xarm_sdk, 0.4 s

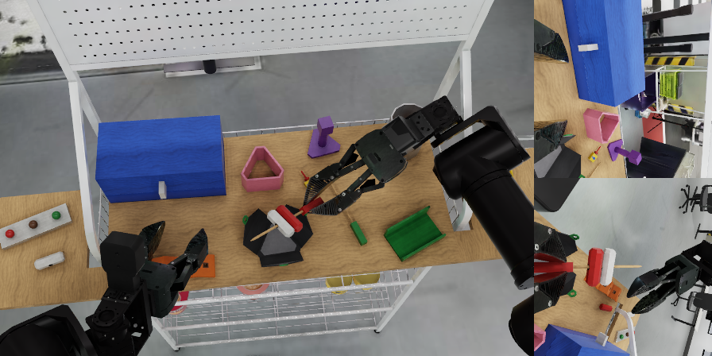R 503 -54 236, -33 82 -47, 87 46 19, 11. L 485 164 229, 80 -32 -51, -31 -94 11, 62. Camera 146 60 1100, 43 -5 -90, -11 -99 0
right.set_servo_cartesian([503.1, -54.0, 235.5, 158.4, -59.3, 136.5])
right.set_gripper_position(100)
left.set_servo_cartesian([485.2, 164.3, 228.8, 167.6, -58.4, -7.7])
left.set_gripper_position(554)

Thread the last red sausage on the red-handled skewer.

right.set_servo_cartesian([503.1, -54.0, 235.4, 158.5, -59.3, 136.4])
right.set_gripper_position(0)
left.set_servo_cartesian([481.4, 196.9, 189.2, 171.9, -55.7, -1.5])
left.set_gripper_position(557)
